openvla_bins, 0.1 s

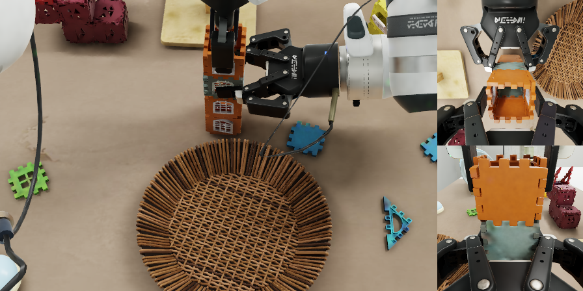R 8 -100 925, -98 3 19, 7 -86 50, 55. L 9 -131 873, 0 51 86, -7 86 -51, 65. Camera 867, 0 -51 -86

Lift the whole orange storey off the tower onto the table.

128 128 128 128 128 128 159 128 128 128 128 128 128 175
